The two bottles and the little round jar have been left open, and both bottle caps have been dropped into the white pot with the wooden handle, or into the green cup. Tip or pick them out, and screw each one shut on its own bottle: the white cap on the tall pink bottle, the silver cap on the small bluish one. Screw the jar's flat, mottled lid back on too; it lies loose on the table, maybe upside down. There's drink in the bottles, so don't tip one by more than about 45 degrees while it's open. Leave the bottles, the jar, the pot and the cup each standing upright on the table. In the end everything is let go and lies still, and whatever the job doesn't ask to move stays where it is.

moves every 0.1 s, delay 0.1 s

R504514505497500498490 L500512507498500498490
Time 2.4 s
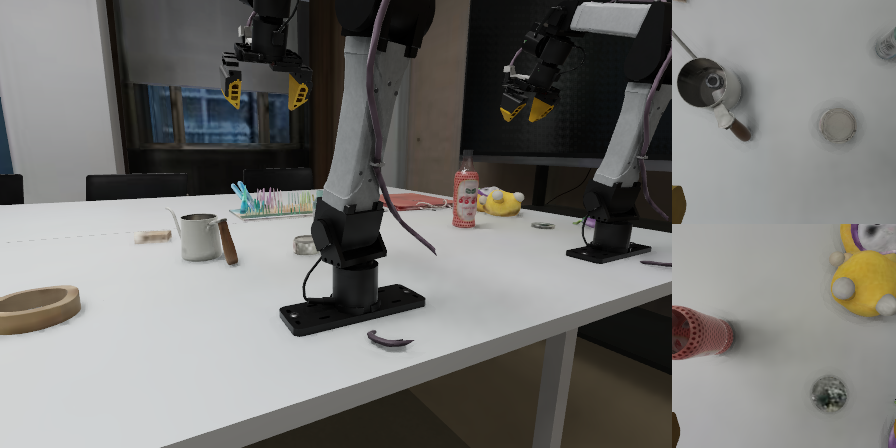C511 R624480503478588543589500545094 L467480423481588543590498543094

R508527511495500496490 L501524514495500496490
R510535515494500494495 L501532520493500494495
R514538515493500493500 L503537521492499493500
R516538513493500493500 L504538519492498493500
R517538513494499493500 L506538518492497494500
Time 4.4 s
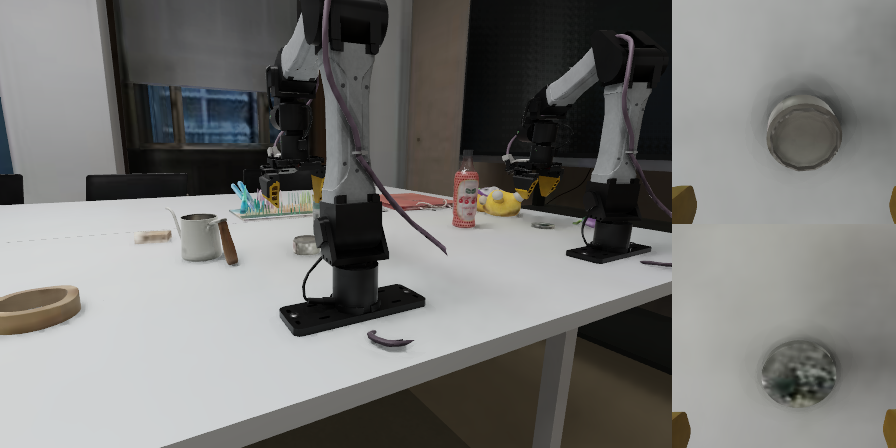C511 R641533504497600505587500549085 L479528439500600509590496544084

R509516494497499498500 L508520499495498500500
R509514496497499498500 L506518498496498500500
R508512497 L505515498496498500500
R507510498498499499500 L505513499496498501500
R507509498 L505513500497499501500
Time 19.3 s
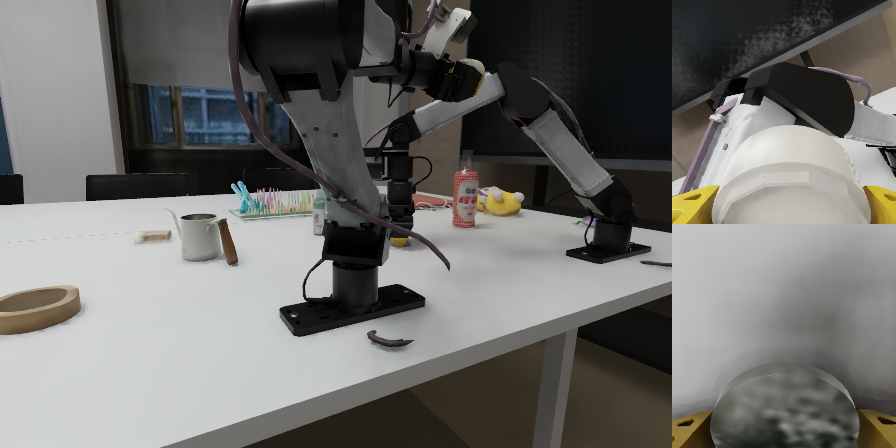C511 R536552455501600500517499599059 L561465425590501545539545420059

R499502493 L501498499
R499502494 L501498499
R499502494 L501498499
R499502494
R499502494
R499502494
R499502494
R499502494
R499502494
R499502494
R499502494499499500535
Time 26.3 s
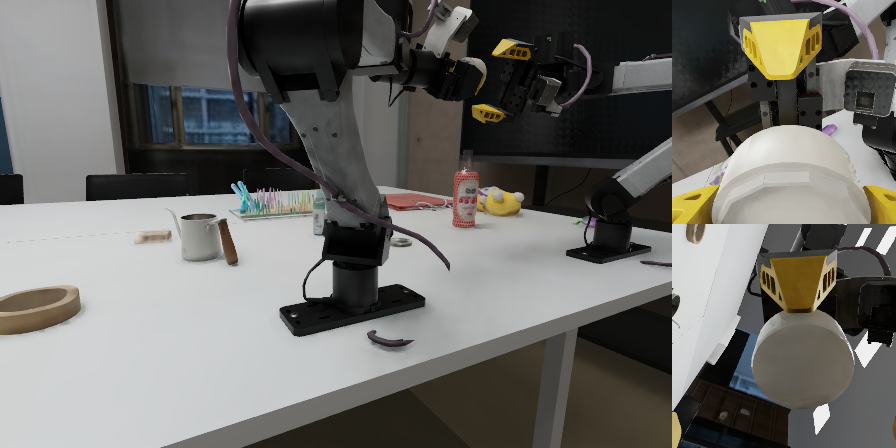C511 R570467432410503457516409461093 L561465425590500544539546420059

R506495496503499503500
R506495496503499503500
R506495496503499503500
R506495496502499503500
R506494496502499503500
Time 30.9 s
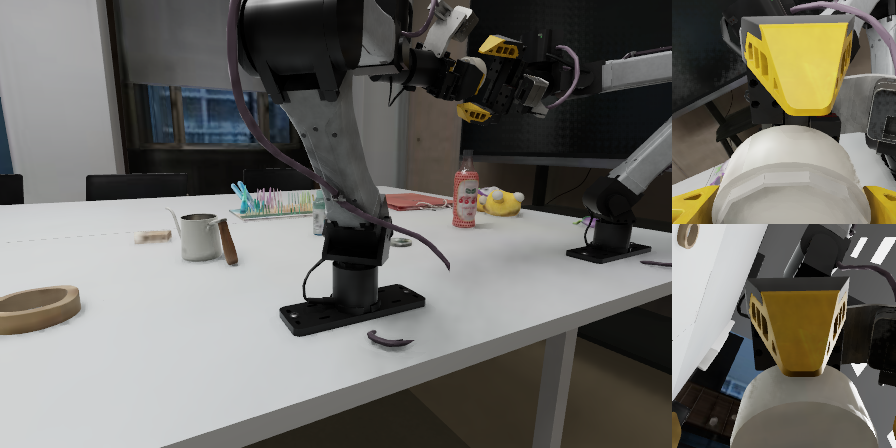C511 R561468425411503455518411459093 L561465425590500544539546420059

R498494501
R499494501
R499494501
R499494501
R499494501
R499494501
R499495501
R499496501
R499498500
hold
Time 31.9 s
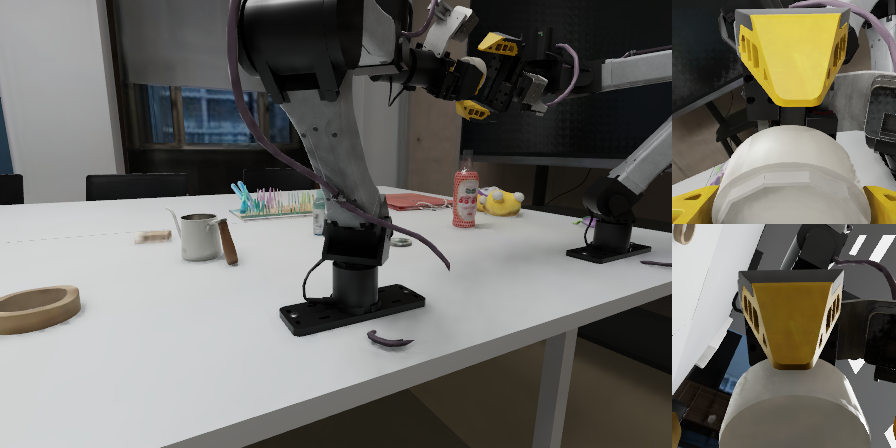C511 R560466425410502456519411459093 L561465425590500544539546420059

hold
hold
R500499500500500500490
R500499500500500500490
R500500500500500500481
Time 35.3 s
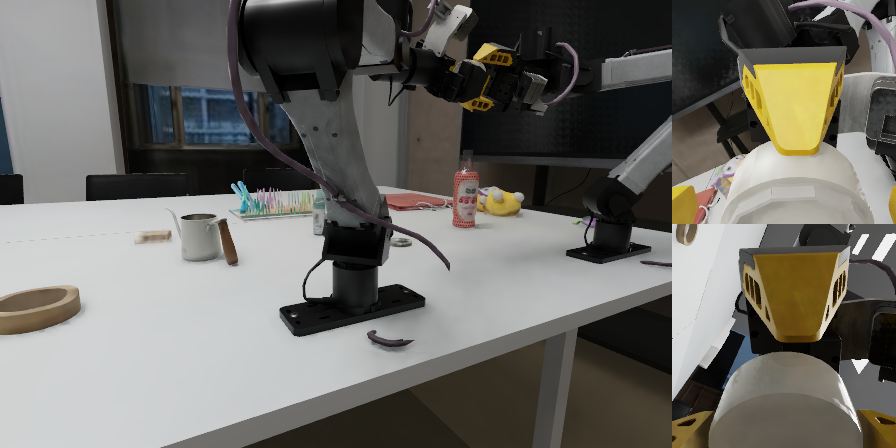C511 R560467425410503456517410459059 L560464424590499544539547421084

L470507485498500501500
L475523493493497505500
L484539503488495508500
L491549512486493512500
L491552517486491514500
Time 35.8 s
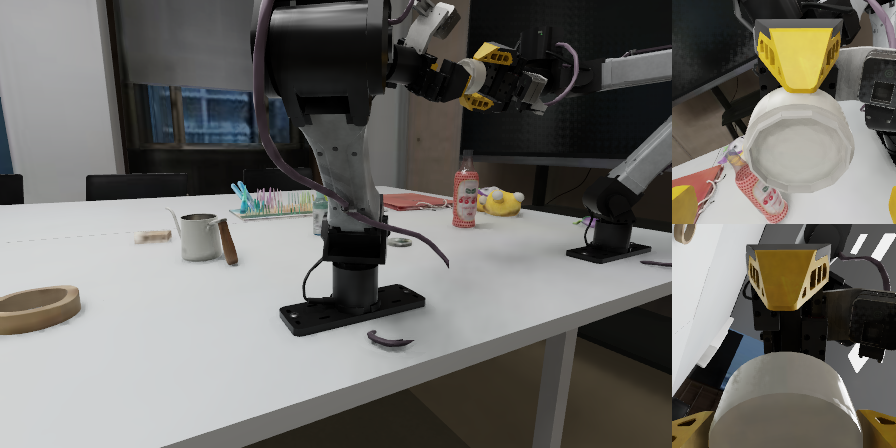C511 R560466425410502456518411459059 L551469422587508548541543419084

L492544517490491512500
L491542514492491514500
L489546510490491516500
L491540509491493514500
L490540506491494516500
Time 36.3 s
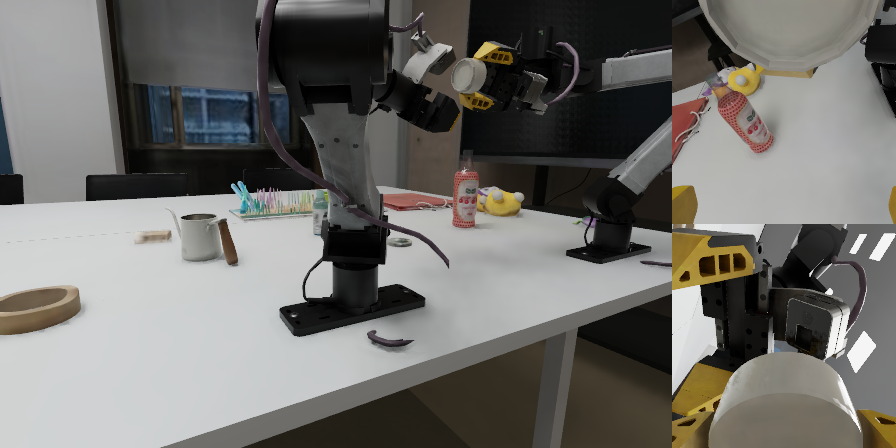C511 R560466425410502456519411459059 L547485427578531555543537418084

L489543502490495518500
L491533501493496515500
L489531499494497516500
L487535495492498518500
L490529496494499515500
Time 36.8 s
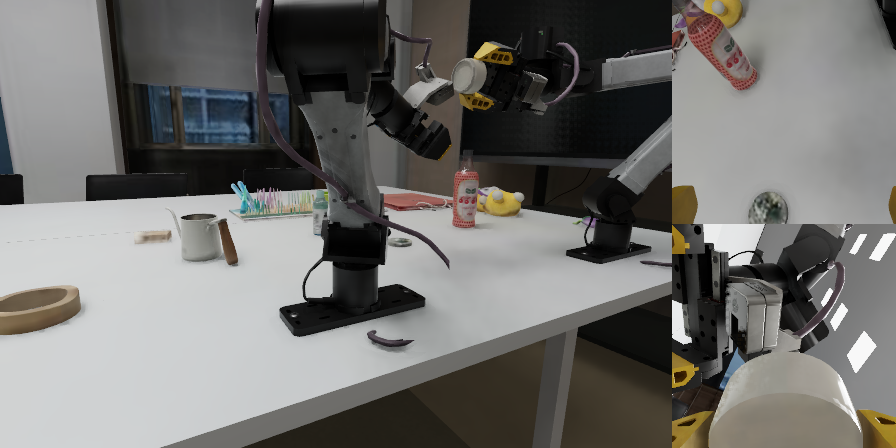C511 R560466425410502456518411459059 L544498426567552553541533415084

L488529494494500517500
L485532489492501519500
L482536484489502522500
L480535483489504523500
L479531483490505524500
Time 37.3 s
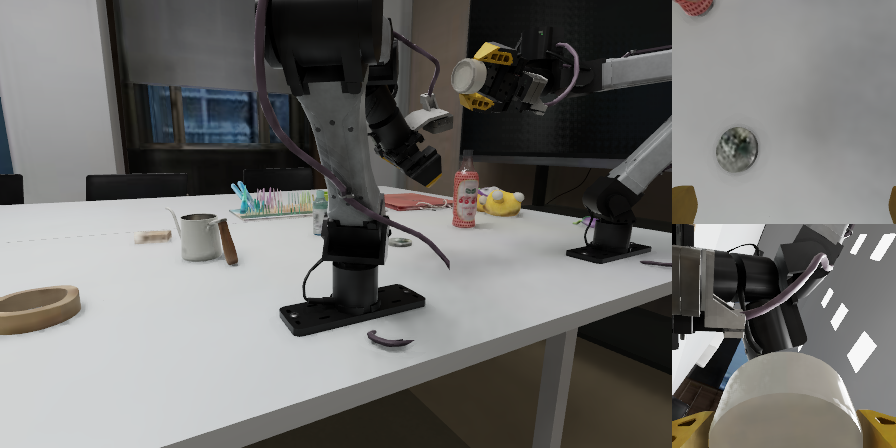C511 R560466425410502456518411459059 L538514420551576541532527409084

L478527483491507524500
L483518504491508523500
L489511524490508522500
L496510538491508519500
L499513538491508517500
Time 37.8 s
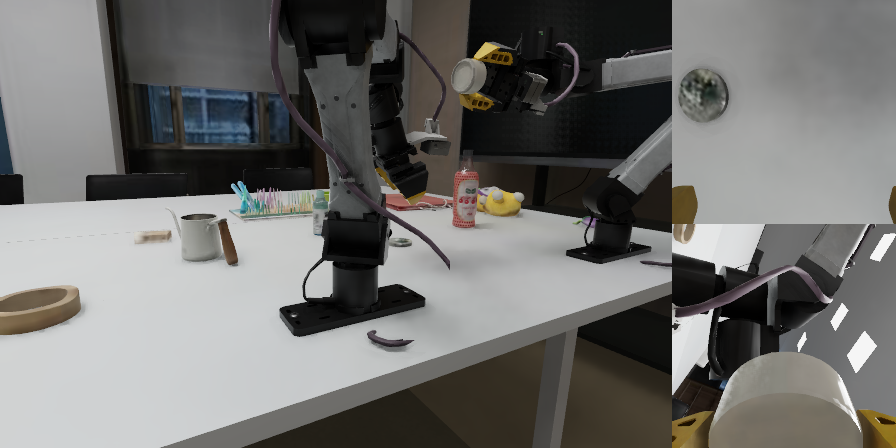C511 R560466425410502456518411459059 L533521424529593523518518403084

L501512536493508515500
L501509525495506511500
L501513523495506510500
L501518524493506510500
L503523530492507511500
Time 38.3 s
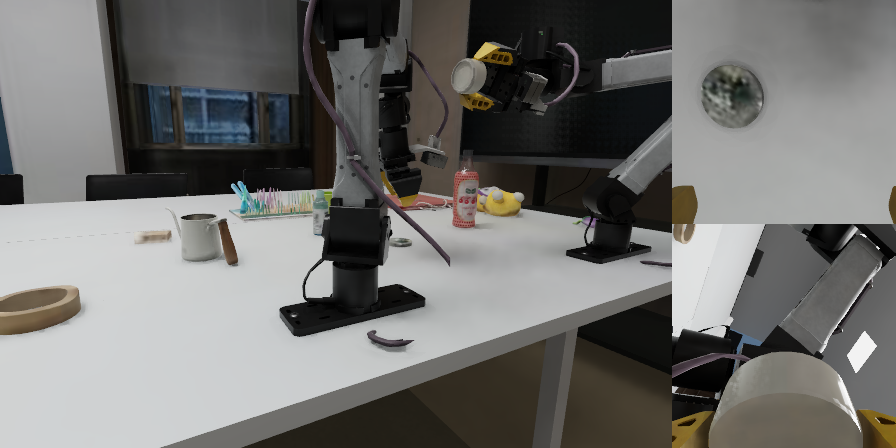C511 R560466425410502456518411459059 L534525438518597515509514401084

L502520519493505509500
L502520517494505508500
L502519515495505507500
L502522515494505507500
L501522510494505507500
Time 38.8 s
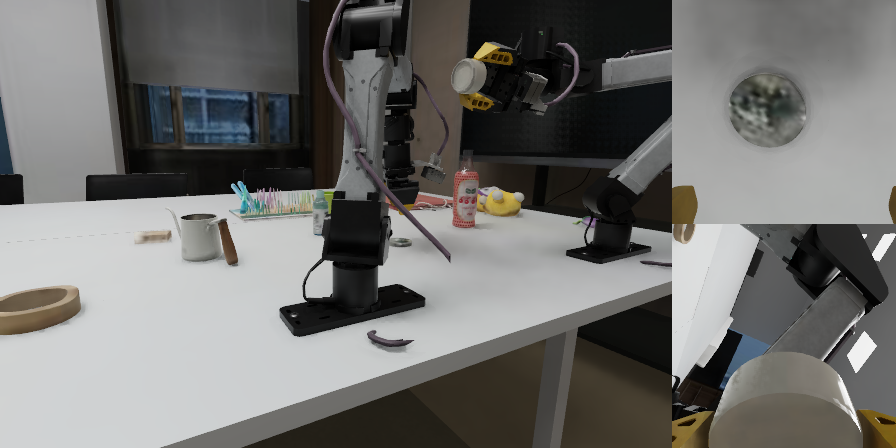C511 R560466425410502456518411459059 L535532449509599507503507400084

L501517508495504506500
L501514505495504505500
L500510501496503504500
L500510499496503504500
L500510499496502504500
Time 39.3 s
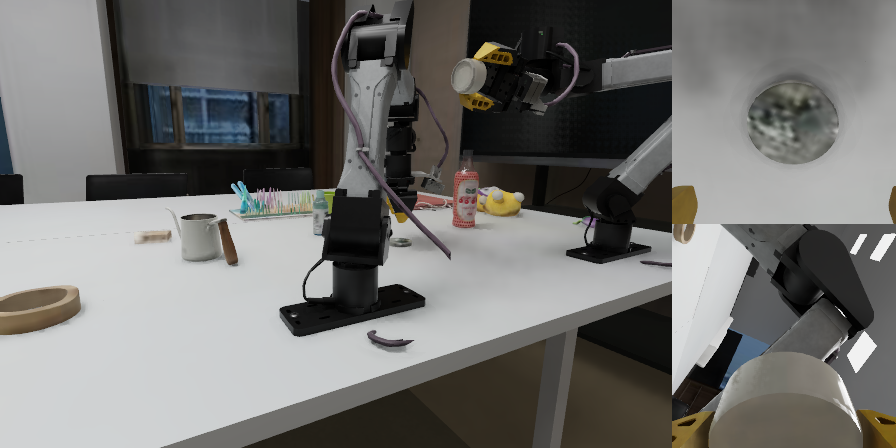C511 R560466425410502456518411459059 L536537454504600504499504400084

L501512500496502504500
L500513499495502504500
L500513499495502504500
L500511498496502503500
L500508496497502502500
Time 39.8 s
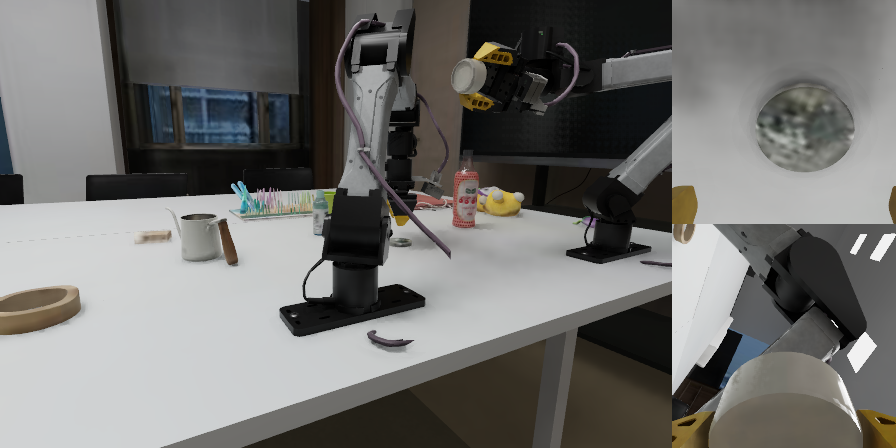C511 R560466425410502456518411459059 L536540456502600502498502400084

L500506494497502502500
L500506493497502502500
L500506493497501502500
L500506493496501502500
L500506493496501502500
L500505494497501502500
L500506495497501502500
L500506494497501502500
L500506494497501502500
L500506493497501502500
L500506493496501502500
L500506493496501502500
L500506494497501502500
L501506494497501502500
L500506493496501502500
L501515492496501502500
L503522493497501502500
L503528491496501502500
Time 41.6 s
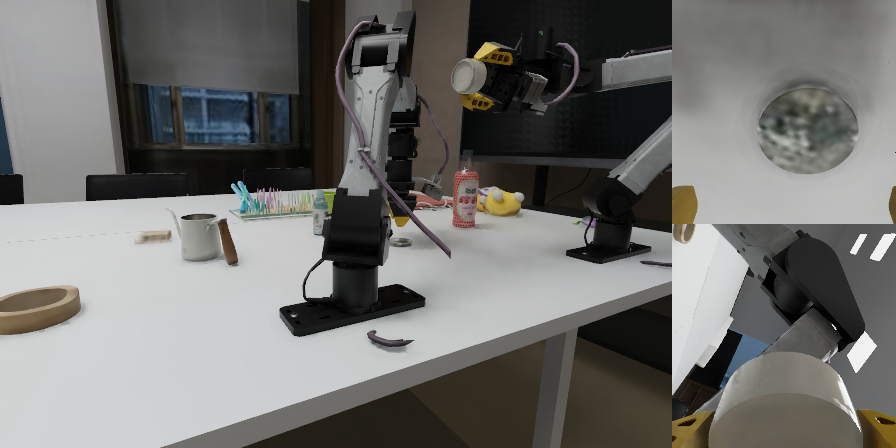C511 R560466425410502456518411459059 L536541457502600503497503400084

L501530486494501503500
L498528485493500503500
L498525486494500503500
L498523487495500502500
L497522486494500502500
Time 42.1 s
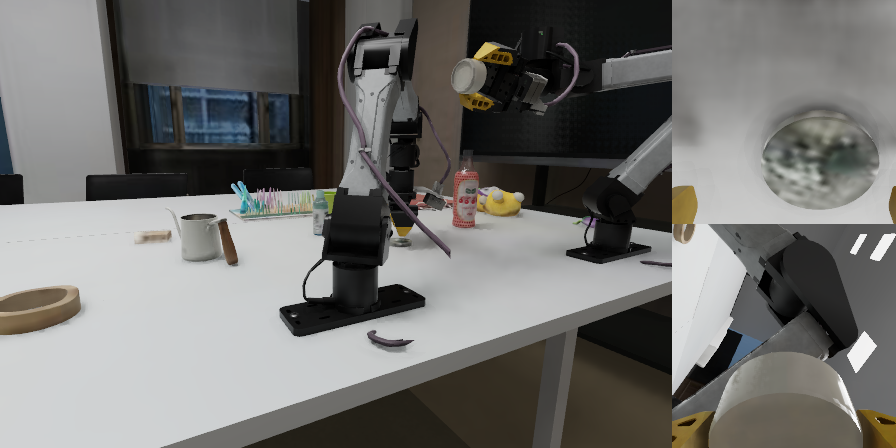C511 R560466425410502456518411459059 L538547458502600504496504400084

L497522485494500503500
L497523486494500502500
L497520486494500502500
L497517486494500502500
L498515486495500502500
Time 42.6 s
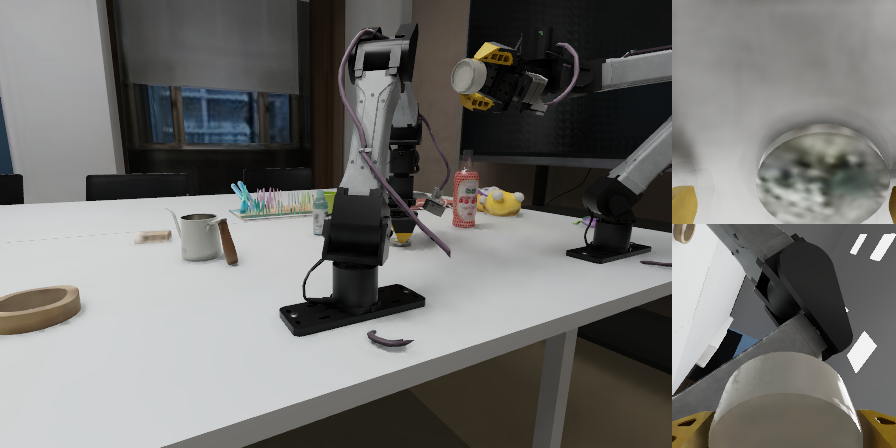C511 R560466425410502456518411459059 L538550457502600503495503400084

L498514486495500502500
L497514486494500502500
L498513486494500502500
L498513486495500502500
L498513487495500502500
L498513486494500502500
L498512487494500502500
L498512487495500502500
L498512487495500502500
L498512487495500502500
L498512487495500502500
L498512487495500502500
L498511488495500502500
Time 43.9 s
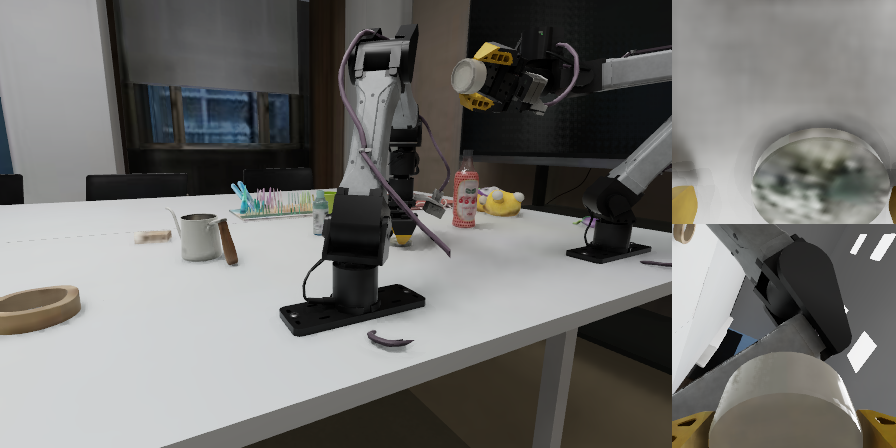C511 R560466425410502456518411459059 L537551457501600503495503400084

L498510488495500502500
L498510489495500502500
L498510489495500502500
L498510489495500501500
L498510489495500501500
L498510489495500501500
L498510489495500501500
L498510489495500501500
L498510489495500501500
L498510489495500501500
L498503489495500501500
L498497489495500501500
L498490491496500501500
L500483496
L502482501
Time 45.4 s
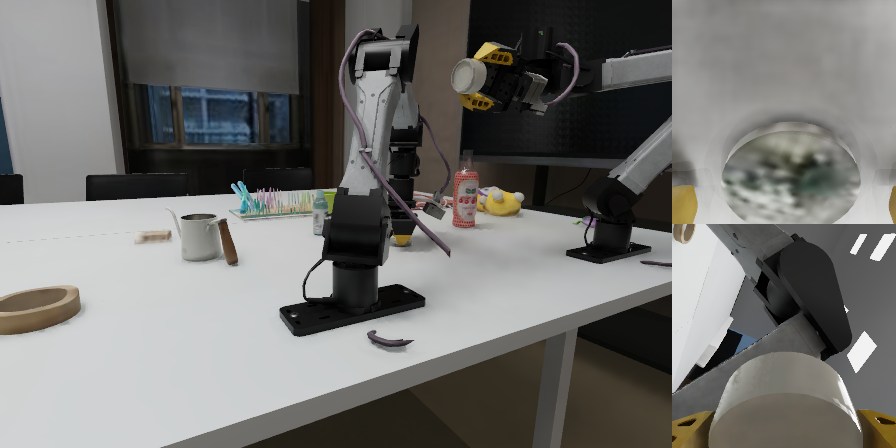C511 R560466425410502456518411459059 L536551453499600496495496400084

L503482507503500499500
L504484509505499498500
L504486509505499498500
L504492508504499498500
L503496507504499498500
L503499507504499498500
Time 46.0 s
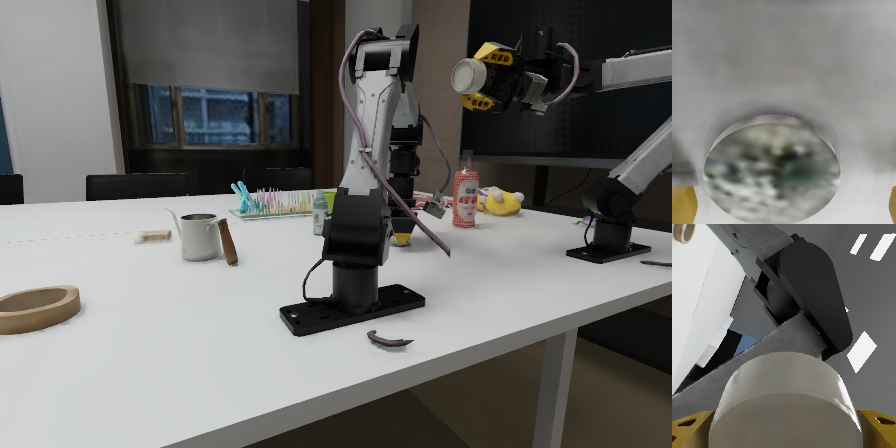C511 R560466425410502456518411459059 L536550453498600496495496400084

L502501504
L501503501
L501505501
L501506500
L501506500
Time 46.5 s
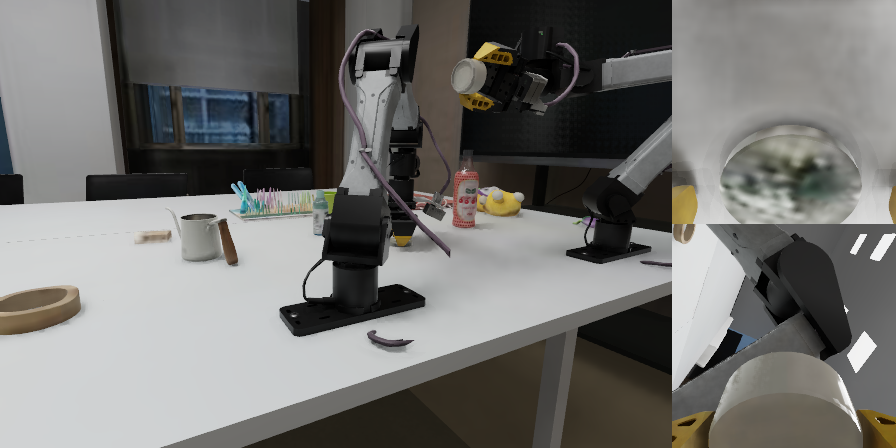C511 R560466425410502456518411459059 L537551454499600499495499400084

L500505499
L501503500
L501501500
hold
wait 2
L501501500500499500490
